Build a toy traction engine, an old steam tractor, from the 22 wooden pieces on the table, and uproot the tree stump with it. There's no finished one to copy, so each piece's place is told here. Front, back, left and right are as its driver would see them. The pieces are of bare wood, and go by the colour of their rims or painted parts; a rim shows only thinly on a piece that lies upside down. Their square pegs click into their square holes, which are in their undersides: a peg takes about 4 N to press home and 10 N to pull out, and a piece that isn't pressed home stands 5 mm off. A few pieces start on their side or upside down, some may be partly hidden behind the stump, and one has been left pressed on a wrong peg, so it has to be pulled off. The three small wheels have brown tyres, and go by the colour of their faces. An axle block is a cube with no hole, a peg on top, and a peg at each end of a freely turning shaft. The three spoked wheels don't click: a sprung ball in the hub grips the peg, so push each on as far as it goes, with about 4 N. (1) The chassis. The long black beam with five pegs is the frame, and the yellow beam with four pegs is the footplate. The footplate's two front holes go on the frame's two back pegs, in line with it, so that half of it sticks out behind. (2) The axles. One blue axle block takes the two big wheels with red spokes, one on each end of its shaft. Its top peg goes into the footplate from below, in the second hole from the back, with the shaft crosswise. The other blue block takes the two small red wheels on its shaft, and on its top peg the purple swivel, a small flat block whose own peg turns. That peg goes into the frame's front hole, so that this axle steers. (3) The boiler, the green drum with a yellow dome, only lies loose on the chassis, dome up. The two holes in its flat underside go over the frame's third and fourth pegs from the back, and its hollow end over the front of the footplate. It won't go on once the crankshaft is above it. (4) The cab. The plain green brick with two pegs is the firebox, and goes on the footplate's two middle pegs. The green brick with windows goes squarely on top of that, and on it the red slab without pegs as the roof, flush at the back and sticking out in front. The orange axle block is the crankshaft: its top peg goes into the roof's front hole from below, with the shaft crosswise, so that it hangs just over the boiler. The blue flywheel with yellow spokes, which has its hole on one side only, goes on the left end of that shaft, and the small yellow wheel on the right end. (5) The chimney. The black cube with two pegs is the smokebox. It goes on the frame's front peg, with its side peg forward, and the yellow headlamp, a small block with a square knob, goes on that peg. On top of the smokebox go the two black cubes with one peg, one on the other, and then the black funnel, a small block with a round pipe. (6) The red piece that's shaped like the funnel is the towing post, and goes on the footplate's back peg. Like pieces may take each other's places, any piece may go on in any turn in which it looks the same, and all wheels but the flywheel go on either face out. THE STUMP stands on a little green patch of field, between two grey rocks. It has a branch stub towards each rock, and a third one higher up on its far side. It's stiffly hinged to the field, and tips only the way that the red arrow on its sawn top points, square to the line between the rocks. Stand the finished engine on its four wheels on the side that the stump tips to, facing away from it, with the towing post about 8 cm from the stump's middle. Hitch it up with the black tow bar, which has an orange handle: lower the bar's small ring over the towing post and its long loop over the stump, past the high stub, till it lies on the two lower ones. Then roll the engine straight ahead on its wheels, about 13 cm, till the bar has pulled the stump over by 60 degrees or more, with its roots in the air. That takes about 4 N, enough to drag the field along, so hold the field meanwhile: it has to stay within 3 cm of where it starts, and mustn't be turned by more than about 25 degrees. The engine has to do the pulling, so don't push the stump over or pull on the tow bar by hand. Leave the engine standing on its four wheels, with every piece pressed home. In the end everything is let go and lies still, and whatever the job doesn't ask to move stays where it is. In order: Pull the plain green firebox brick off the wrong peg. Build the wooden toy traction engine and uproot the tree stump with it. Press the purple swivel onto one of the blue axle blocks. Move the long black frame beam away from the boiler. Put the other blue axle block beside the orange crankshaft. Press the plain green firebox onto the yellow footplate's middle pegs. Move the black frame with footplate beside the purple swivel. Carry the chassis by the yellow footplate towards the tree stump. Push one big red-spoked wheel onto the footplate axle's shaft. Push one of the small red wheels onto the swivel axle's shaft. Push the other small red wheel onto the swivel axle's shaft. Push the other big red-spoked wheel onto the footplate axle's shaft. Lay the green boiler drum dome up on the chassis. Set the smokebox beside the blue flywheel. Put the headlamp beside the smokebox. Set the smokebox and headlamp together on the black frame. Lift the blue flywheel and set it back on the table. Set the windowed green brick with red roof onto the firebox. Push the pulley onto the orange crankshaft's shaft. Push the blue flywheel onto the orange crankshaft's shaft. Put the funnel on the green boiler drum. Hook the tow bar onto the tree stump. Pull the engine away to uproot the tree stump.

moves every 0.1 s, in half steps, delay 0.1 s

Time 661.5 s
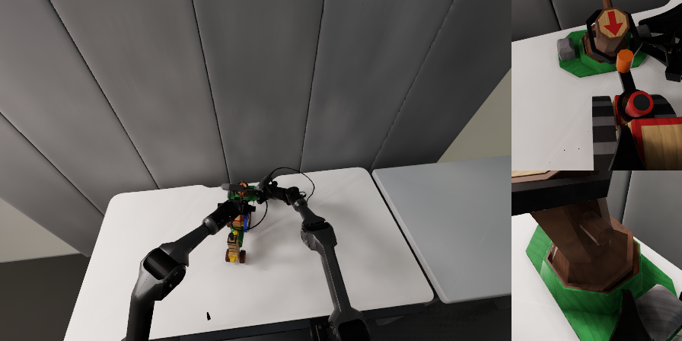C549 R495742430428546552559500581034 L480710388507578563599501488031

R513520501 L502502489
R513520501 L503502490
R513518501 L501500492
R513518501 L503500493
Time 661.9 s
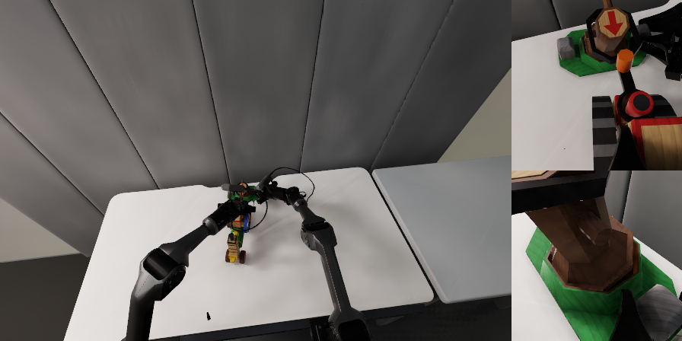C549 R495742430428546552559500581034 L481710388506578563599501488031

R511516502 L502500496
R510516500 L502500496
R510516500 L502500496
R511516502
R511516502
R511516502
R511516502
R511516502
R510516500
R511516502
R511516502 L500500490502502499490
R511516502 L499500481
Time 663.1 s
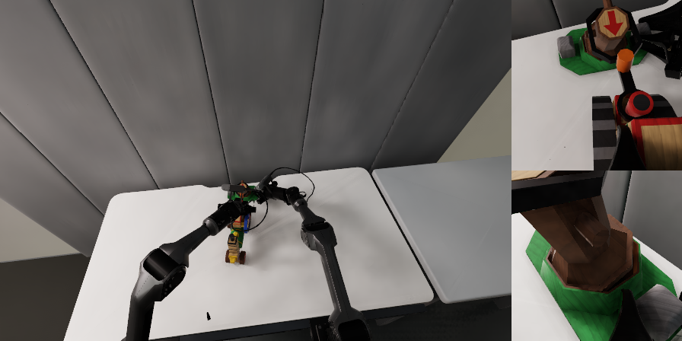C549 R495742430428546552559500581034 L481710387506578562599502488031

R510516500 L498500467
R511516502 L495502462
R511516502 L494502457
R511516502 L495502455
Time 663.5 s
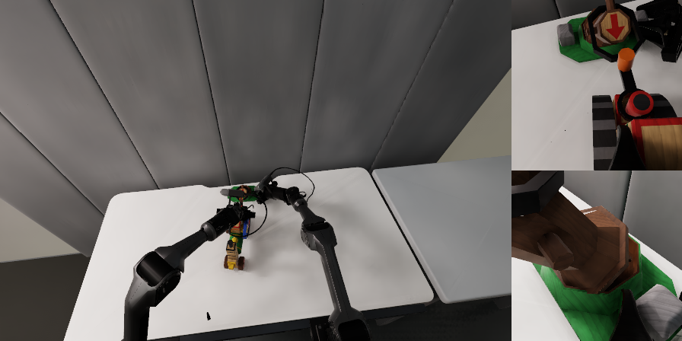C549 R495742430428546552559500581034 L480710380506578562599502488031

R510516500 L496504456
R511516502 L496504456
R511516502 L496504463500500497490
R510516500 L496504471
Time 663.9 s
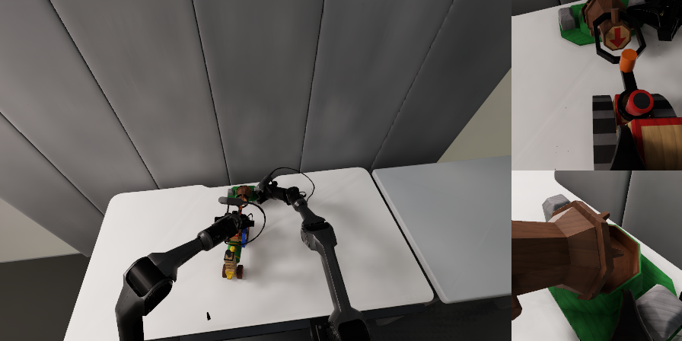C549 R495742430428546552559500581034 L479710372506578562599502488031

R510516500 L500502486
R511516502 L503502493
R511516502 L504502495
R511516502 L504502495
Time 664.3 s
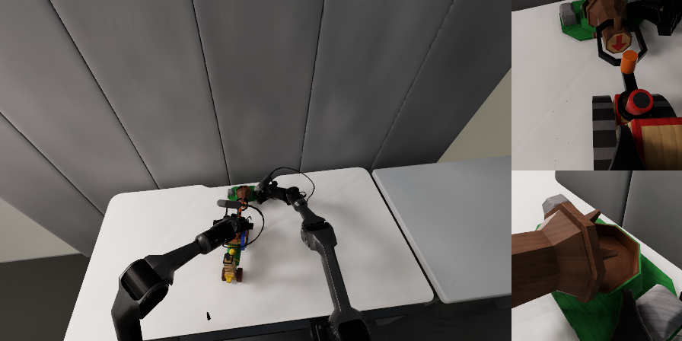C549 R495742430428546552558500581034 L478710370506578562599501489031

R511516502 L504502495
R511516502 L505502497
R511516502 L505502497
R511516502 L505502497
R511516502 L505502497
R511516502 L505502497
R511516502 L505502497
R511516502 L503502498
R511516502 L503502498
R498500497502498499490 L501502502497500500490
R485482493506490498490 L499502506
R485484493506492498490 L500500507
R487486495503494498490 L499500508
R488486497504494499490 L499500508
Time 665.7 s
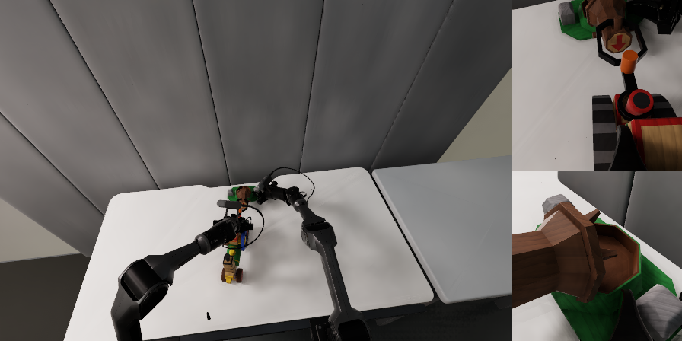C549 R495742429428546551558500582034 L478710370506578562599501488031

R489486495503494498490 L500500510
R488486497504494499490 L500500510
R488486497504494499490 L500500510
R488486497504496499490 L499500508
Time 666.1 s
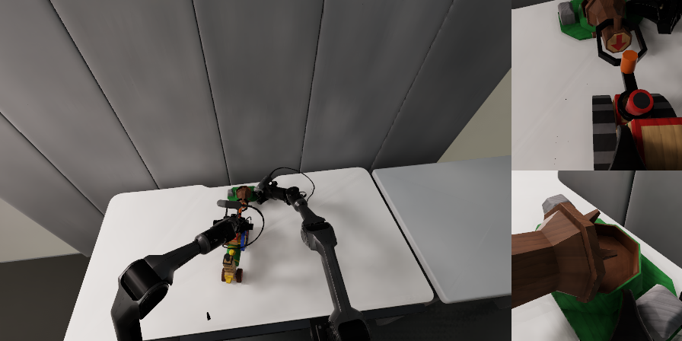C549 R495742429428546551558500582034 L478710370506579562599501488031

R490488497 L499500508
R490488497 L499500508
R490490497 L497500507
R490490497 L498500504
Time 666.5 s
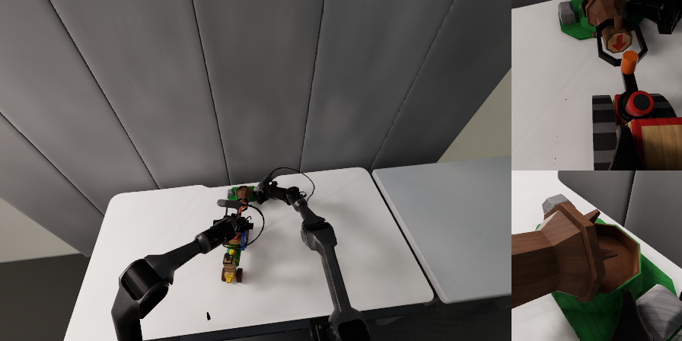C549 R495742429428546551558500582034 L478710370506579561599501488031

R492490496 L498500504
R492492496 L498500504
R493492497 L498500504
R496492498
R497494500
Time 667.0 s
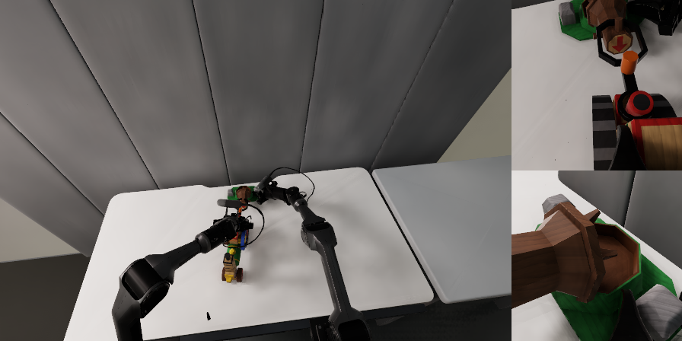C549 R495741429428546551557499582034 L478710370506579561599501489031

R497494500
R500496500
R498496501
R500496500
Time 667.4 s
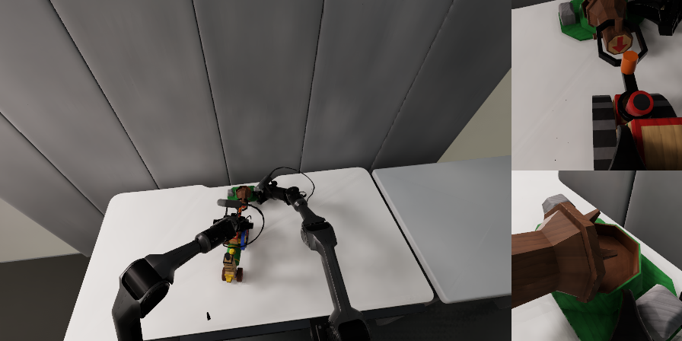C549 R495741429428546551557498582034 L478710370506579561599501489031

R500498500500500500514 L497500500500498500522
R500498500500500500510 L499500498500498500522
R498498501500500500507 L499500498500498500518
R497492502
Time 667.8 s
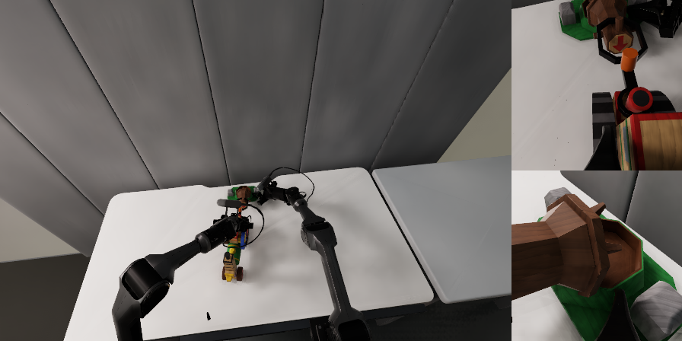C549 R495742429428547551556495583043 L478710370506579561599501489051

R498490504496502505500
R498490504
R498490504
R497496500
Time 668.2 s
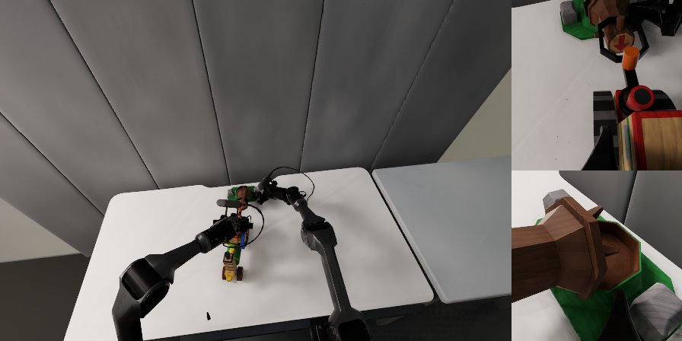C549 R495741429428547551557496582043 L478711370506579561599501490052

hold
R498502497
hold
hold
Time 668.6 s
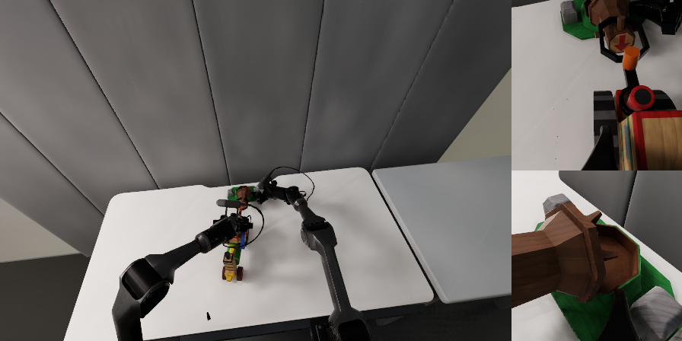C549 R495741429428547551556497582043 L478711370506579561599501490052

R513492493 L502488489
R527484486 L501474477
R539476475 L499458464
R550462474 L495444459
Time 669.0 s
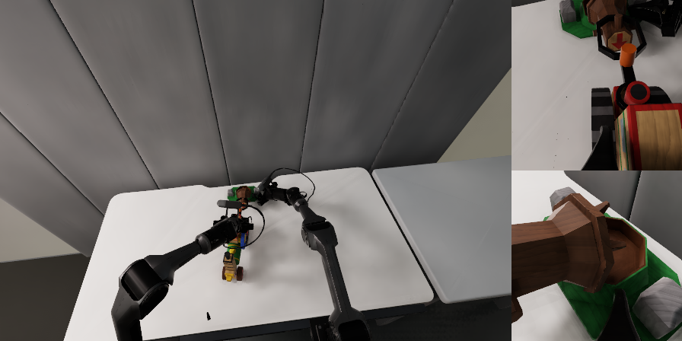C549 R496742427428548549556499583043 L478709369505579561599502489052

R553454472 L493440456
R553452472 L493440456
R544444476 L495436462
R535436480 L496432471
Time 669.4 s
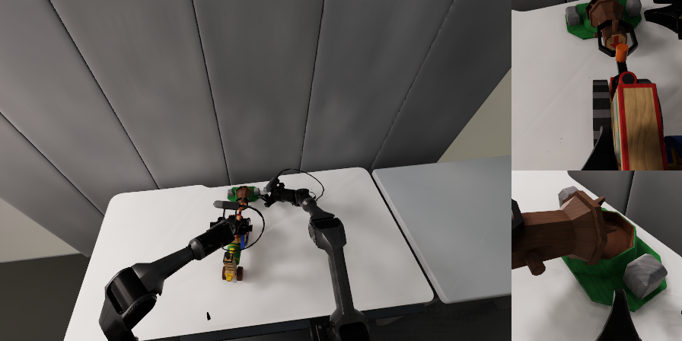C549 R504737422428548550556499583043 L478700362505578562600501490052

R524438485 L498438480
R519444489 L500442486
R514464492 L501460492
R510482493 L502474496
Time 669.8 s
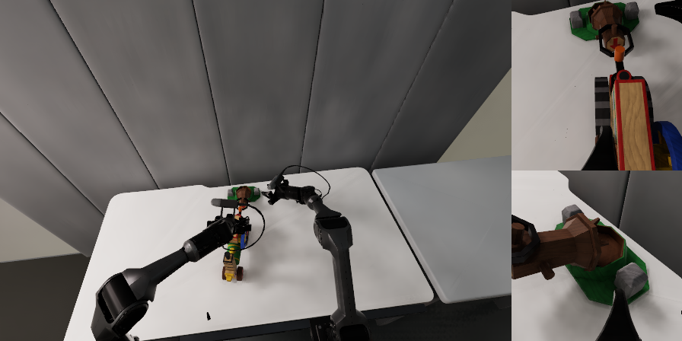C549 R507728420427546551556498583043 L477692359504579561600502490052

R507492495 L503484498
R507494495 L503484498
R506494498 L504484499
R506494498 L503484500
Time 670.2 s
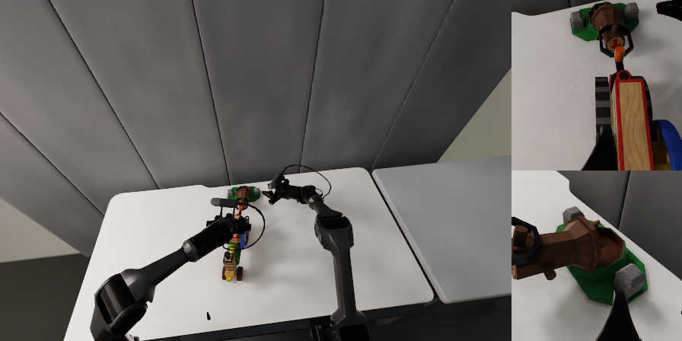C549 R507727420427547550556498583043 L477691359504579561600502490052

R506492498 L503488500
R504494499 L502492499
hold
hold
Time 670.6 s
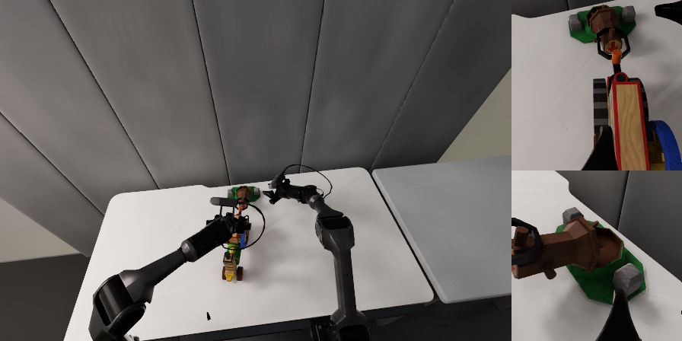C549 R508726420427546551556497583043 L477690358505579561599501490052

hold
hold
hold
hold
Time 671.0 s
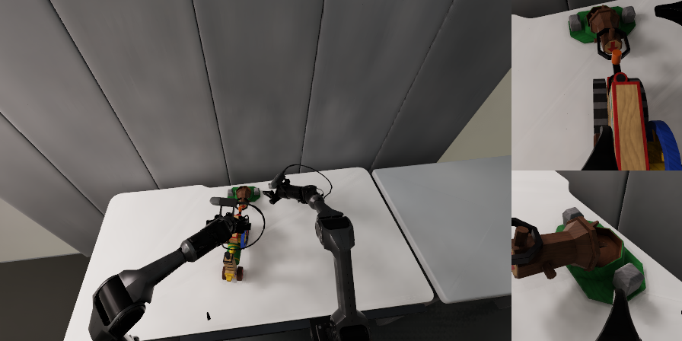C549 R508726420427547551556497583043 L477690358505579561599501490052

hold
hold
hold
hold
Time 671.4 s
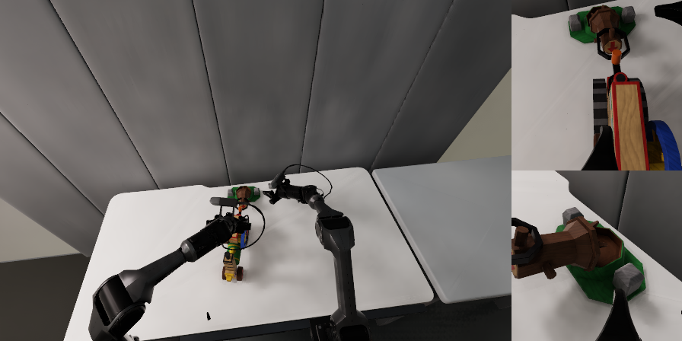C549 R508726420427547551556497583043 L477690358505579561599501490052

hold
hold
hold
hold
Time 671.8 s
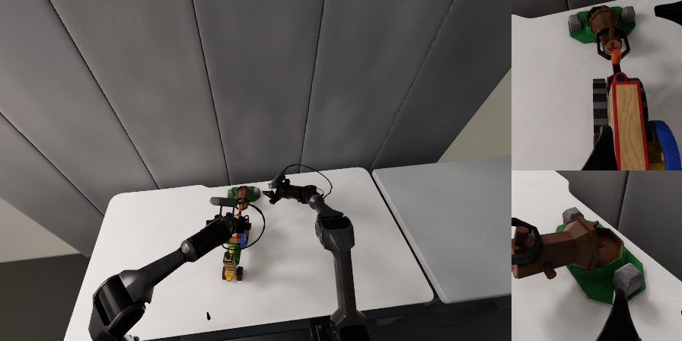C549 R508726420427547551556497583043 L477690358505579561599501490052

done
